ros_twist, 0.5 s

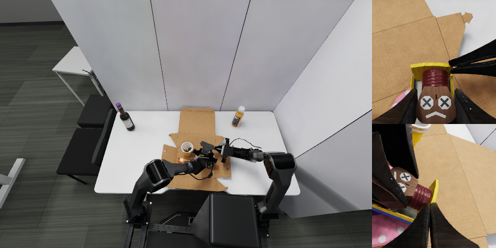R 351 -105 89, 39 80 -45, 88 -18 44, 0. L 330 -63 81, 66 -31 -69, -43 -90 1, 35. Camera -83 47 1022, 55 3 -84, 3 -100 -1

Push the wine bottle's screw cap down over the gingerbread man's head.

right_twist: {linear: {x: 0.000, y: 0.000, z: 0.000}, angular: {x: 0.00, y: 0.00, z: 0.00}}
right_gripper: {position: 0.001}
left_twist: {linear: {x: 0.001, y: 0.000, z: -0.014}, angular: {x: 0.00, y: 0.01, z: 0.00}}
left_gripper: {position: 0.033}
